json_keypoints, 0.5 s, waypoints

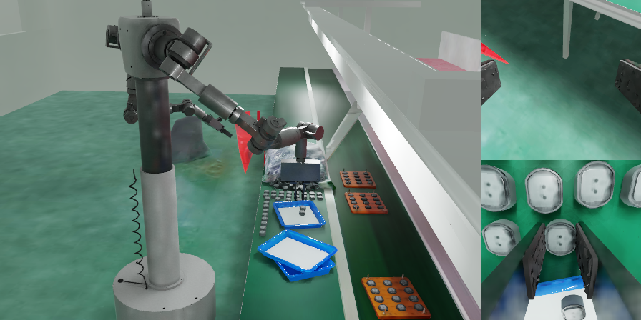R 492 -432 18, 1 0 -100, 83 -56 1, 22. L 560 423 79, 76 1 -65, 1 -100 0, 94. Base. Camera -593 -1919 861, 44 83 -34, 88 -47 0
{"right": {"points": [490.3, -431.4, 138.4, 474.0, -419.9, 18.2, 509.2, -443.5, 18.6]}, "left": {"points": [468.8, 421.8, 156.8, 560.6, 365.9, 78.7, 559.3, 479.9, 78.8]}, "base": [0.0, 0.0, 0.000]}

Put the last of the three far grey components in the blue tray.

{"right": {"points": [486.7, -430.8, 157.6, 472.6, -421.8, 37.5, 502.2, -441.4, 37.8]}, "left": {"points": [468.7, 421.8, 156.7, 560.6, 366.1, 78.7, 559.3, 479.4, 78.8]}}
